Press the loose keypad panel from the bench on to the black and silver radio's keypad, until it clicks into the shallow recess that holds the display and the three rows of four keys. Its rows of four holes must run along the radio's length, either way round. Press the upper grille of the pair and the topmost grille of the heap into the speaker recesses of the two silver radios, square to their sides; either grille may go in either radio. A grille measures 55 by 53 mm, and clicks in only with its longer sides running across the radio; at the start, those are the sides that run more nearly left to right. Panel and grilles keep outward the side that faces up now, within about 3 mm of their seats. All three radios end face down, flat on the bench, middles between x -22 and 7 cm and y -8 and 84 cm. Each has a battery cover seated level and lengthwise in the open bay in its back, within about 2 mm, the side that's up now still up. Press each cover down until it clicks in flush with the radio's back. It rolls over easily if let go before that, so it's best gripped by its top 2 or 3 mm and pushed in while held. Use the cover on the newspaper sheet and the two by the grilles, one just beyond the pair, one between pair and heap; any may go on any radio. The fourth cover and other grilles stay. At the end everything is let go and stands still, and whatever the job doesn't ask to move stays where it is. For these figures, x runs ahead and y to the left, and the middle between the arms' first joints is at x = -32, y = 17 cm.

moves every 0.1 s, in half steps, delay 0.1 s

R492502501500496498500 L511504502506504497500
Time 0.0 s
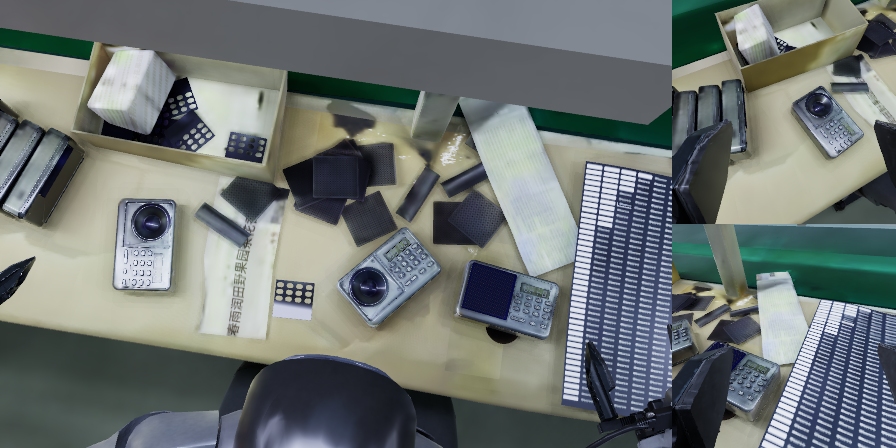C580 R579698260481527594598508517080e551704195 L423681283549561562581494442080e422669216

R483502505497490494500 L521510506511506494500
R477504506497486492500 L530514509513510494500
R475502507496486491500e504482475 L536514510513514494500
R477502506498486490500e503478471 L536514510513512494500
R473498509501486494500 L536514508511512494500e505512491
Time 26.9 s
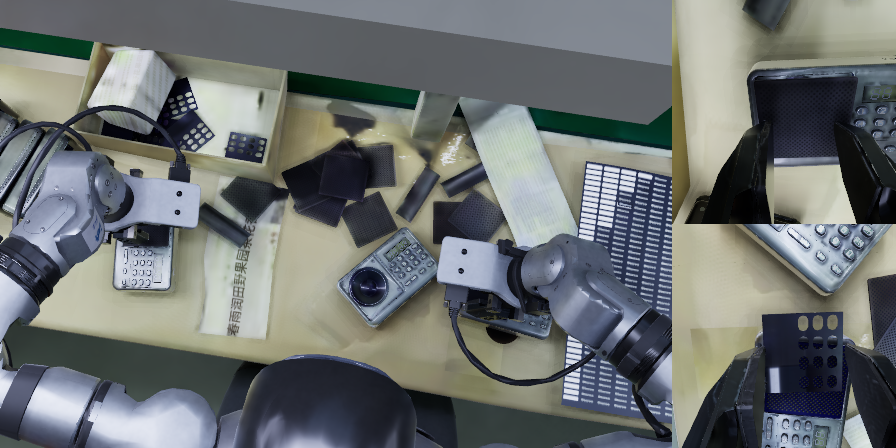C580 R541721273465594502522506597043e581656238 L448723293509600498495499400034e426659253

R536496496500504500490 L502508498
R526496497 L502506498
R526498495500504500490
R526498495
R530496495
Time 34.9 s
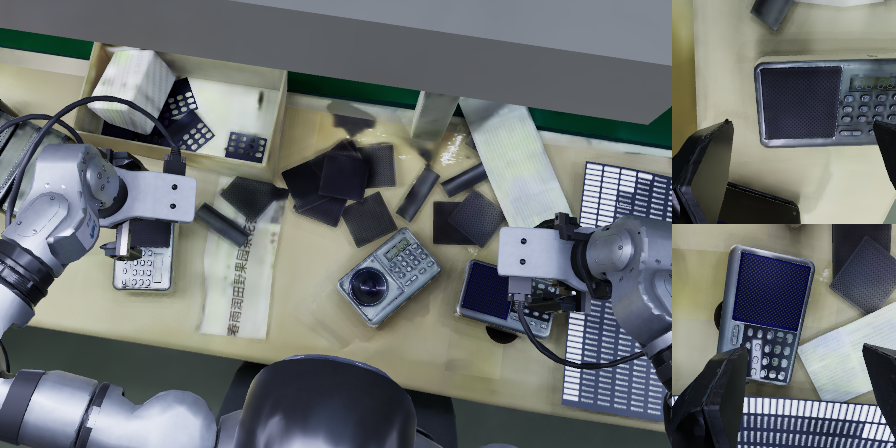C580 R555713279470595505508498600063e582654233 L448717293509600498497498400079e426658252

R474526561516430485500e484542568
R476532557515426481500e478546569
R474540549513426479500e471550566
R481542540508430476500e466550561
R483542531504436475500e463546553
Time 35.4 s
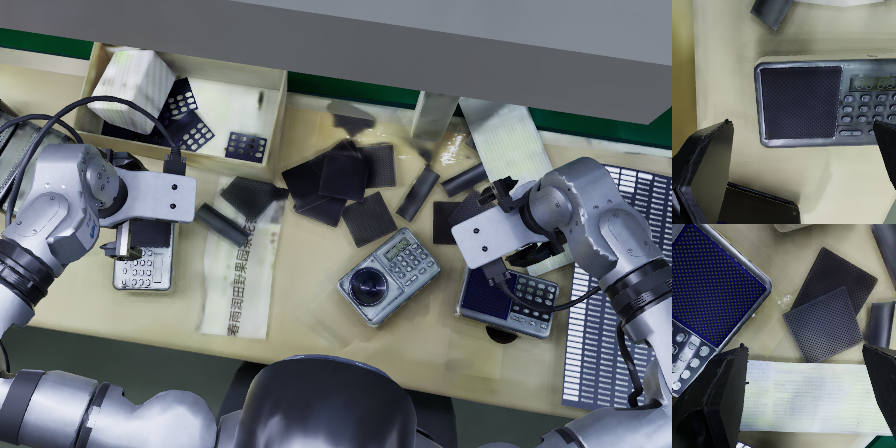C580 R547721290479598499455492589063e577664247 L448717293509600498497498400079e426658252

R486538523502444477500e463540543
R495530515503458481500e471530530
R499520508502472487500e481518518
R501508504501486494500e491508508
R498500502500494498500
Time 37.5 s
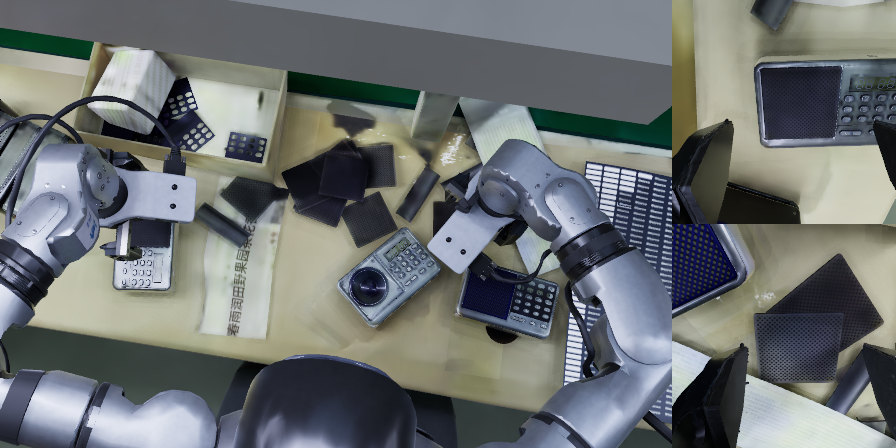C580 R544729293493600495426498567063e570672256 L448717293509600498497498400079e426658252

R509514503502506500500e502492500
R509512503e500488502
R510514498
R509516496
R506514499
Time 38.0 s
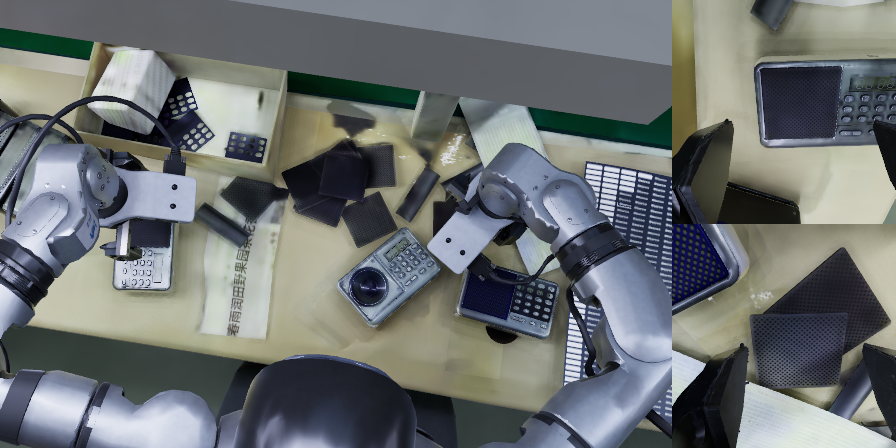C580 R544731294493600497427497568063e570671256 L448717293509600498497498400079e426658252

R506516499
R506514499
R510510498
R508506499
R508506499
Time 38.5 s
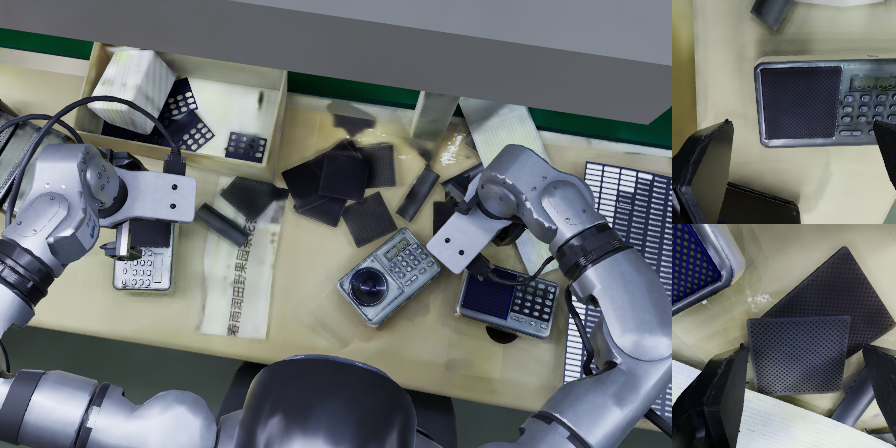C580 R544733294493600497427497569063e570672256 L448717293509600498497498400079e426658252

R508506499
R508504499
R506504499
R504502499
R504502499
hold
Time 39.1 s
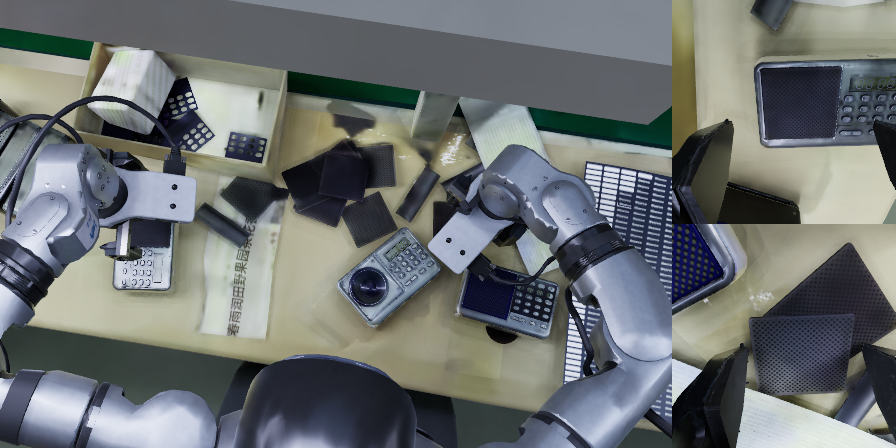C580 R545733294493600497428497569063e570672256 L448717293509600498497498400079e426658252

hold
R502502498
R502504498
R502504500500502500480
R502504500500502498480
R503504495500500498488
R503504495500500498490
R501504496500500498490
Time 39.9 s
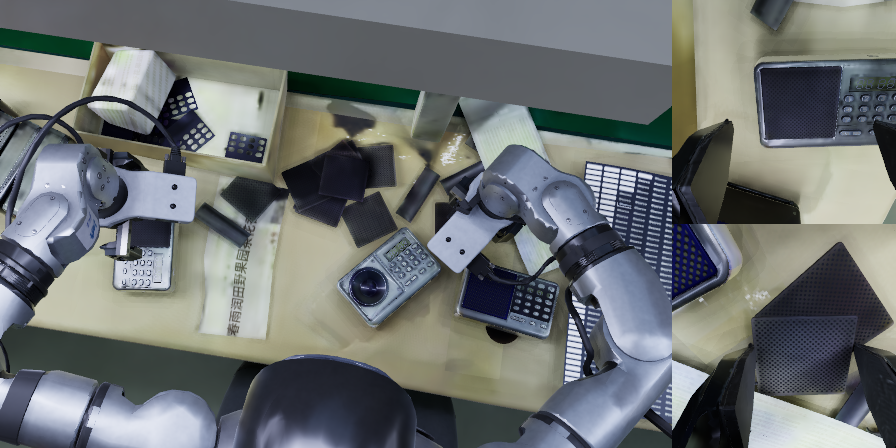C580 R544733295493600498428496569054e570672256 L448717293509600498497498400079e426658252

R501502496498500498490
R505494493
R508486488
R506470489
R497454492
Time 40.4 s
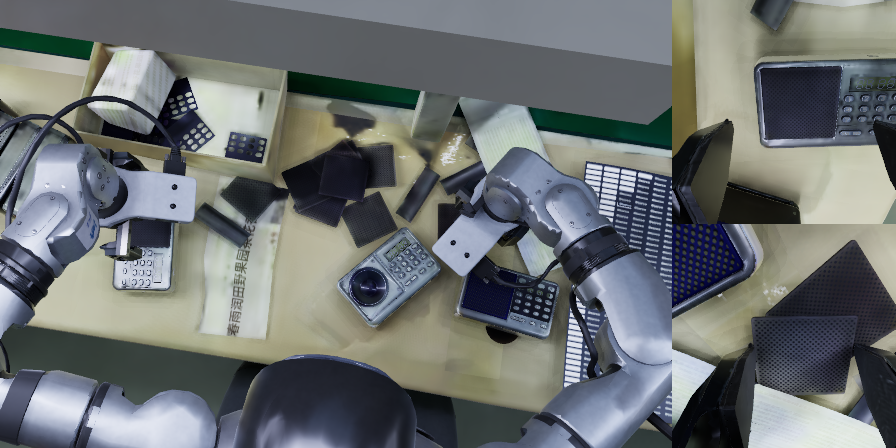C580 R547732293496600497428499570054e571671255 L448717293509600498497498400079e426658252

R463436486503508506490
R437426475503516506490
R414422464501520506490e497448505
R414420460499522504490e488442514
R446452469496516503490
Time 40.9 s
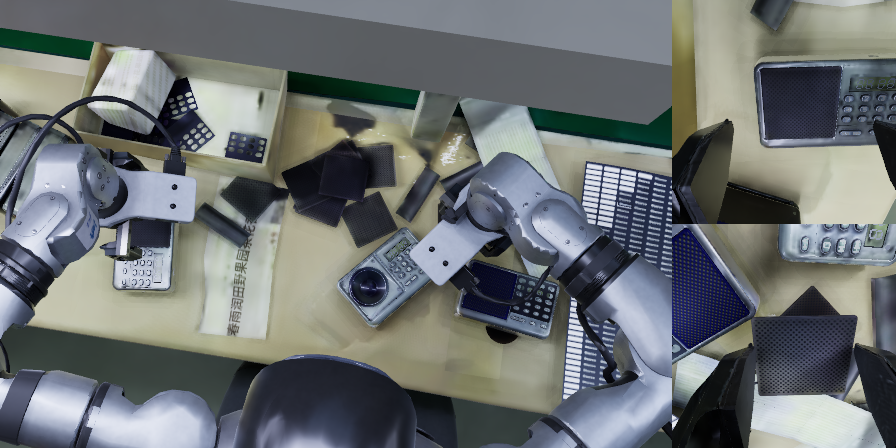C580 R538719289495600498435498576054e573665254 L448717293509600498497498400079e426658252

R474486478494508503490
R491496494
R492494499
R492494501
R494494503
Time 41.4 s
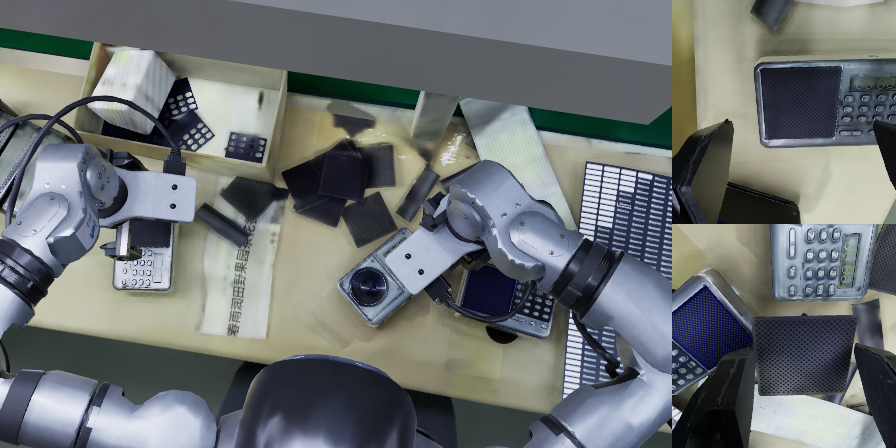C580 R534715285494600496439500579054e572660255 L448717293509600498497498400079e426658252

R494494503
R496496503
R496496503
hold
hold
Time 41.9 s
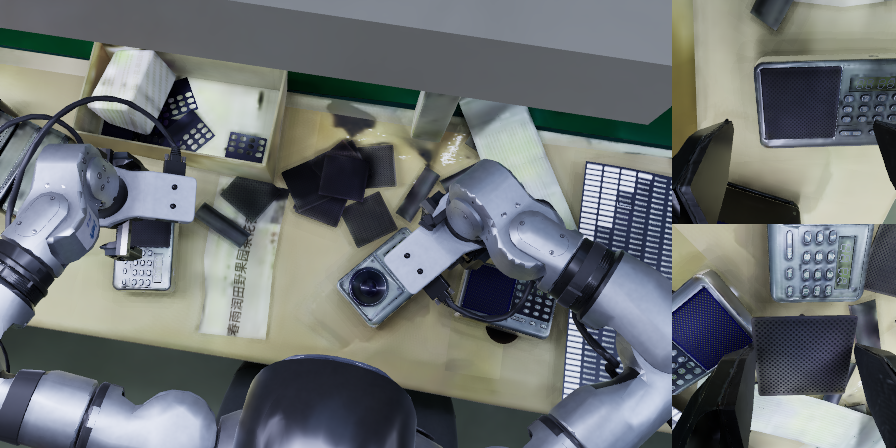C580 R533715285494600496439499579054e571660255 L448717293509600498497498400079e426658252

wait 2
R487502498e495500505
R458506491499500508490e484498515
R424514481496500513490e470494528
R407524466494500513490e456492538
R408532451493502507490e447490542
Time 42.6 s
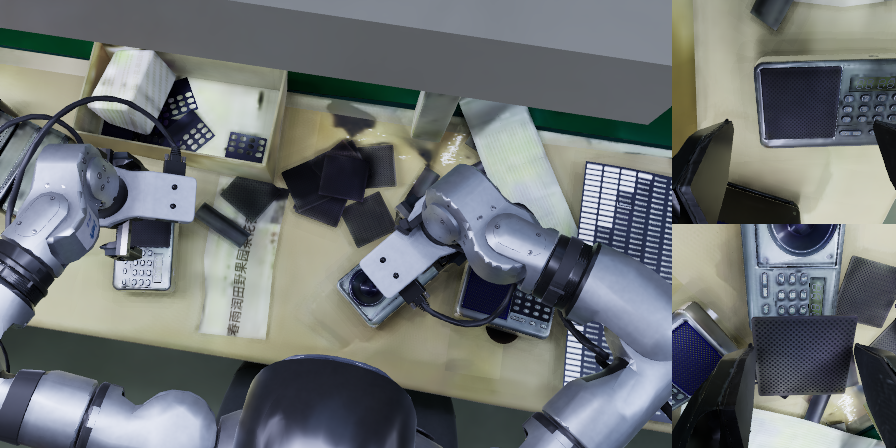C580 R523715284488599497438495578054e568659259 L448717293509600498497498400079e426658252

R431540445493506497490e442486539
R460540448498506488490e443486532
R488538455501506484490e451488523
R505528473501504486490e470492513
R510516486500504490490e487496504
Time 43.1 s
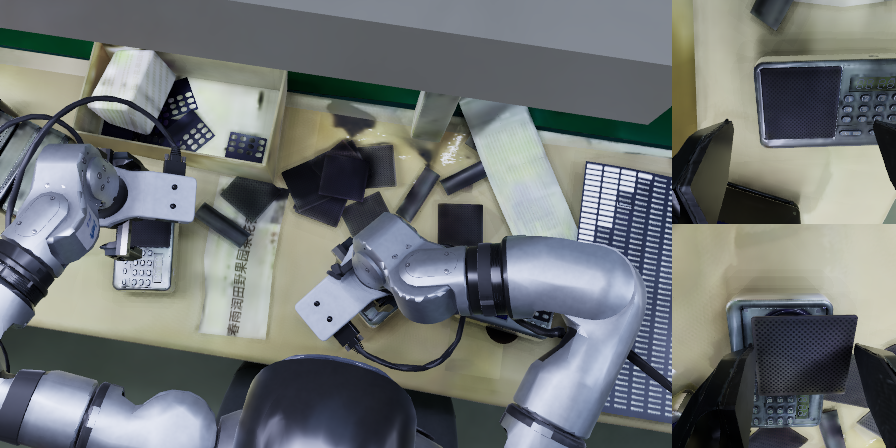C580 R510721274490599496437497578054e556657266 L448717293509600498497498400079e426658252

R509510496
R506506499
R504504499
R504504499
R504504499
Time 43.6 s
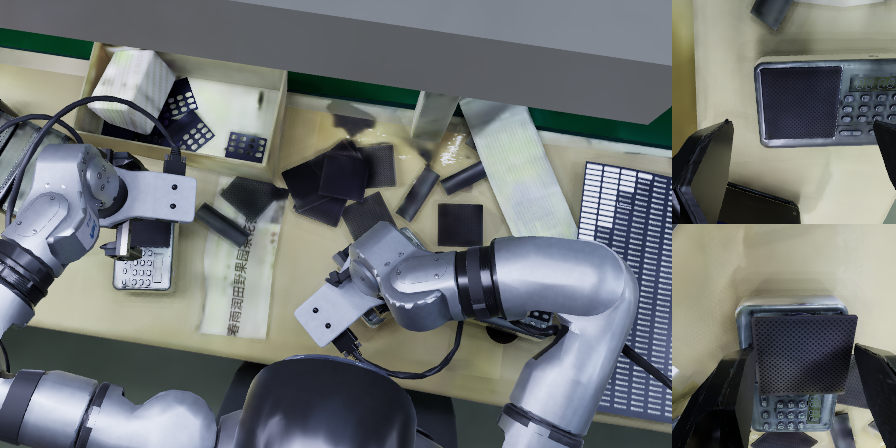C580 R511723273493600496438498579054e554656267 L448717293509600498497498400079e426658252

R504504499
hold
hold
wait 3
R502500502504500499490
R505502503506500499490
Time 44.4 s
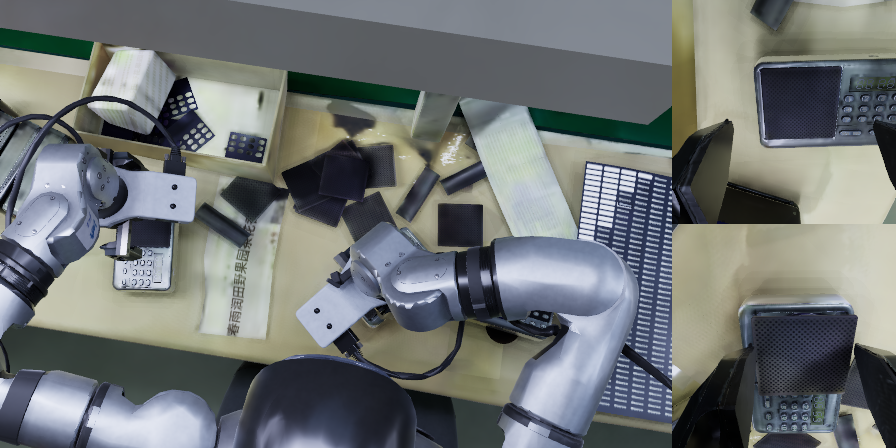C580 R511723273493600496439499579054e554656267 L448717293509600498497498400079e426658252

R505506503
R501510504
R500510502
R500508502
R500508502
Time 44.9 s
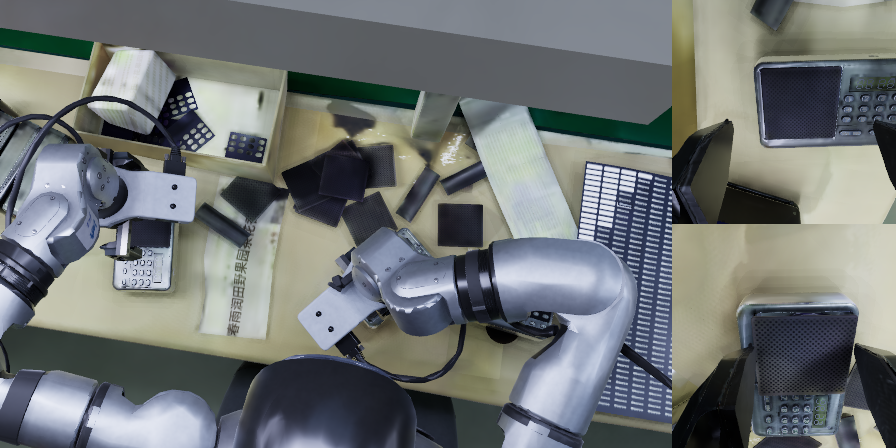C580 R512725273494600498438498579054e554657267 L448717293509600498497498400079e426658252

R500508502
R498506500
R498504500
R500502500500502500514
R500498500500500502510
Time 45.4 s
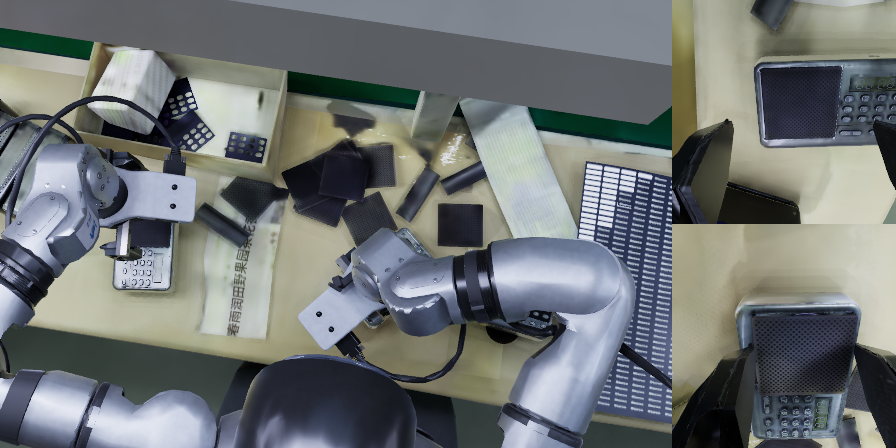C580 R512725273494600498438498579055e554657267 L448717293509600498497498400079e426658252

R500498500500500500506
hold
R504482499
R509464505
R505468503498500500471
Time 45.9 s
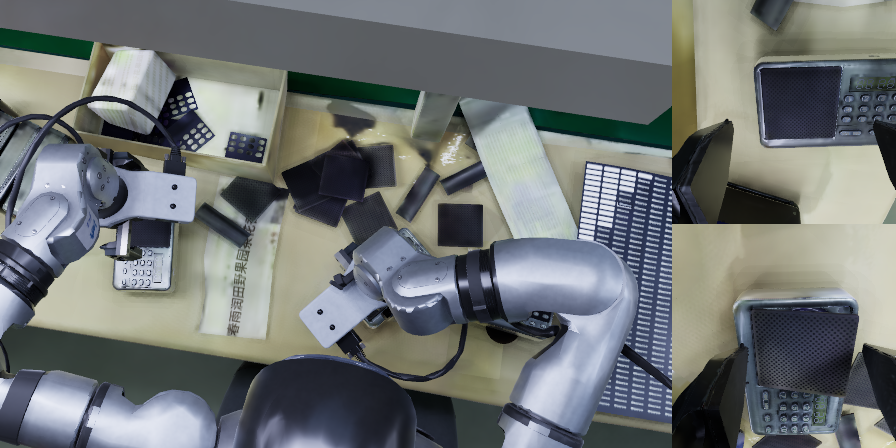C580 R513724274494600499439497579063e555657267 L448717293509600498497498400079e426658252

R500484498496498501471
R497496496498500500483
R498496500
R498496502
R498496500
